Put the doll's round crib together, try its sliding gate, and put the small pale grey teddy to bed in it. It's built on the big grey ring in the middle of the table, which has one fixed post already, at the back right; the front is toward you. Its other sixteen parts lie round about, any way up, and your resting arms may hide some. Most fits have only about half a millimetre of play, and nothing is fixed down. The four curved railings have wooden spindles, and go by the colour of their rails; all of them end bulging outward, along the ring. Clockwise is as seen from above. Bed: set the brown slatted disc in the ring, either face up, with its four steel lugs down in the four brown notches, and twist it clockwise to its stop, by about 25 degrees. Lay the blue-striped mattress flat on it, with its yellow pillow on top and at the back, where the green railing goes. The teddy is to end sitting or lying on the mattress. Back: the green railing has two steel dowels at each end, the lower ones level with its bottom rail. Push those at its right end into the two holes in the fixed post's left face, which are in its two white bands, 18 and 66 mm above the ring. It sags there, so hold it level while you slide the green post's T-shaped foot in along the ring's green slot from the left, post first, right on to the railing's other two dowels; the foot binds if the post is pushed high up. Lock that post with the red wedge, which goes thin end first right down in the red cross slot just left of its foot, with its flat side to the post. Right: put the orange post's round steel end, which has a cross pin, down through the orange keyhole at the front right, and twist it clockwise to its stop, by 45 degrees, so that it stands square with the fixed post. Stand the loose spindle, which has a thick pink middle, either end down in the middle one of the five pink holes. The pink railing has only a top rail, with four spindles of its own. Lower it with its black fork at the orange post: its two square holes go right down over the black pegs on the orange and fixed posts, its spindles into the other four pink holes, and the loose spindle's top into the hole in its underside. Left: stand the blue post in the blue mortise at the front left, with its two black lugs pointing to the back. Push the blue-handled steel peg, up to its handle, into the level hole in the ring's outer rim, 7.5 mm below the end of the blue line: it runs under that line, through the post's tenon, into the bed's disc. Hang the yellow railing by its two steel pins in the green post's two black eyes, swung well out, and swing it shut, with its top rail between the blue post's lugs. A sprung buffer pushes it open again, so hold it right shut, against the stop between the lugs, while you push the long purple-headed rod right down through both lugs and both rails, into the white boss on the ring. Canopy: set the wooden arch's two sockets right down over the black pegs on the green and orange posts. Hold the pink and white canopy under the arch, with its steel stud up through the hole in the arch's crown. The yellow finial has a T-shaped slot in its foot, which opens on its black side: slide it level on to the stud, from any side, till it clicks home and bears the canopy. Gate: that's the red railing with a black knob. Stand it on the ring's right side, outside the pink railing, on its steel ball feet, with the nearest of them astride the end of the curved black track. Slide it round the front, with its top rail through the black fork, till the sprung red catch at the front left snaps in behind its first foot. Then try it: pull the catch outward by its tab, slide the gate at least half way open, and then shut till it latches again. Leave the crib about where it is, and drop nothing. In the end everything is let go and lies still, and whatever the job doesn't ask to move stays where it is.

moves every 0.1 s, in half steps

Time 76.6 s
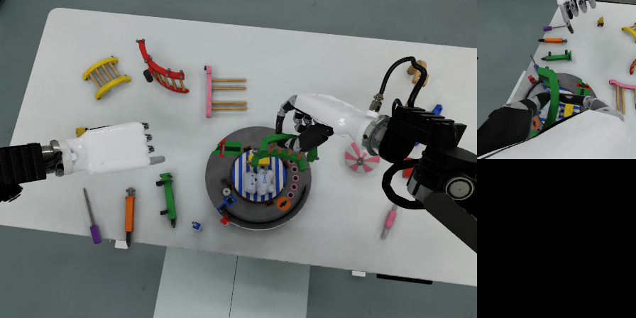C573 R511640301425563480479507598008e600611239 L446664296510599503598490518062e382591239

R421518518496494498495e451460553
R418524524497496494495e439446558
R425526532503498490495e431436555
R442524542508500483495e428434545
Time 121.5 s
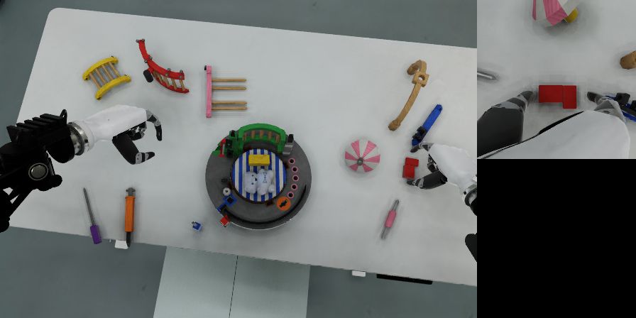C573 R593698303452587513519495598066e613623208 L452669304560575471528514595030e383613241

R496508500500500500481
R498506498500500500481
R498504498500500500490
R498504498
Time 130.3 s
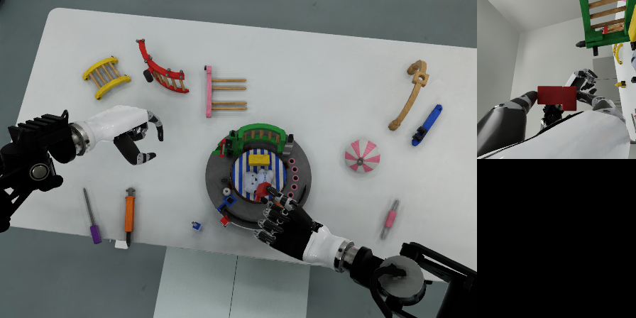C573 R511662283441473576468594508045e608632214 L455668303561573471530513595031e384612242

L628426477512514477500e522470538
L653404463511518473500e531456549
L644404450510516475500e535448549
L610420451508512483500e532448539
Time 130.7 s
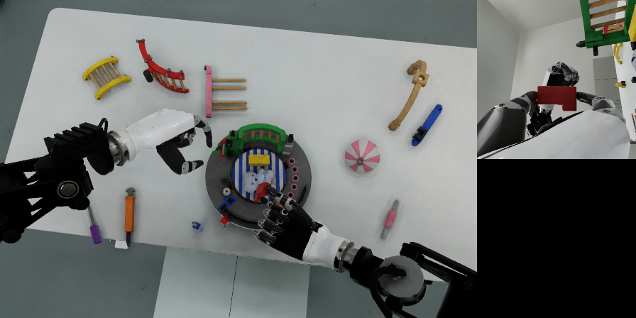C573 R511662283441473576467594508045e608632214 L480655294570563468539504592031e388605250

L567446465505508489500e522462524
L531472487504504496500e511482511
L510490497
L504496500
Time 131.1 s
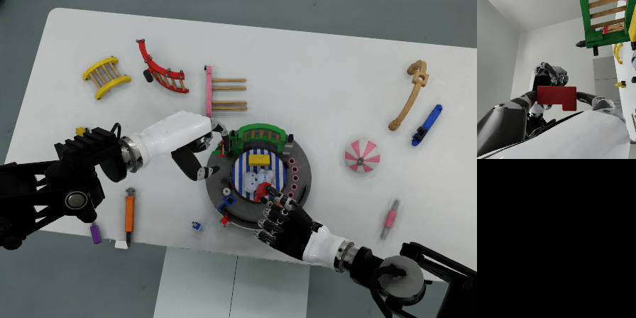C573 R511662283441473576467594508045e608632214 L486650291571562467541502591031e391600253

L502498500
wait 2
L510496495e505496506
L533494485498502496500e520486518
L561490470498502496500e540472534
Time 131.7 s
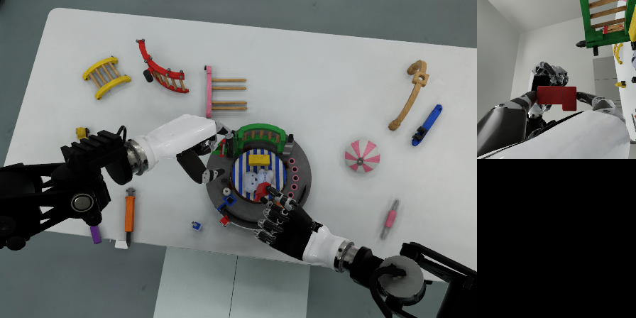C573 R511662283441473576467594508045e608632214 L489651289572561466540503592031e394598255

L575488461e559458544
L572492457500502502500e571444543
L555498462501500508500e576434537
L534502475505496514500e575432525
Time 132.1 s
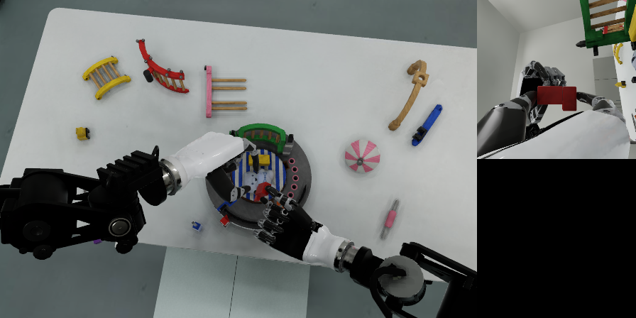C573 R511662283441473576467594508045e608632214 L500652282570563467537507593031e406589262

L517502486509496513500e564440514
L507500493509498509500e541460506
L506496497e518482502
L504498498
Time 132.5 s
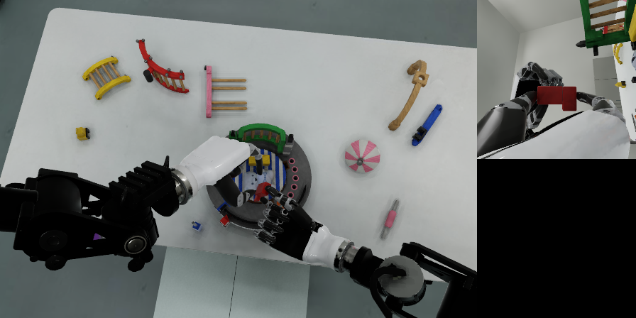C573 R511662283441473576467594508045e608632214 L501653281568568471535505594031e414582264

hold
hold
hold
L502504498498500500513
L506506495500500500513
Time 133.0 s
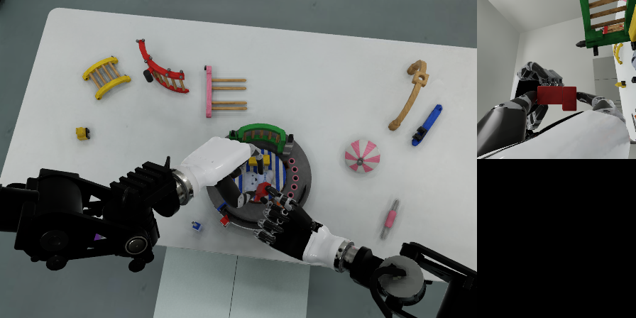C573 R511662283441473576467594508045e608632214 L502653281568568471535505594037e414582264

L508508497500500500508
L506510495
L506510495e516494502
L506508497e518492502
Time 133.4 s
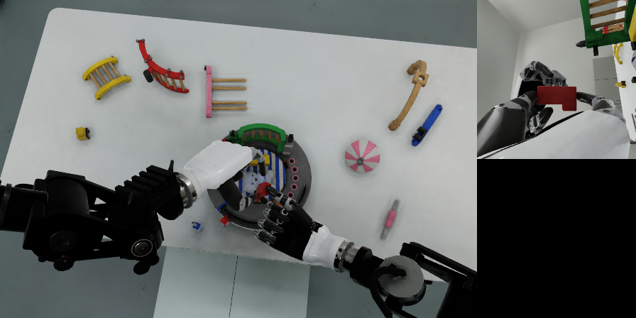C573 R511662283441473576467594508045e608632214 L503655280567568471534506594040e416582265

L510500499
L506504499
L506506497
L506508497
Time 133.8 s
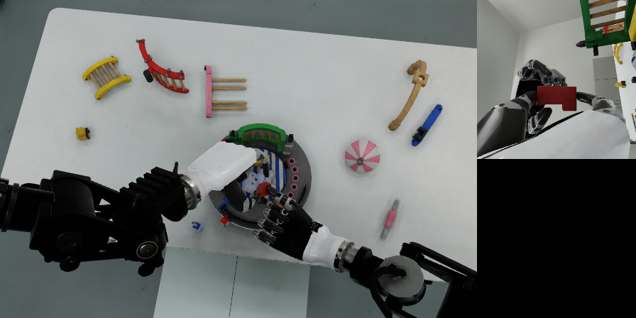C573 R511662283441473576467594508045e608632214 L504655279567568471535505594040e418581265

L506508497
L504508498
L504506498
L504506500e512494501
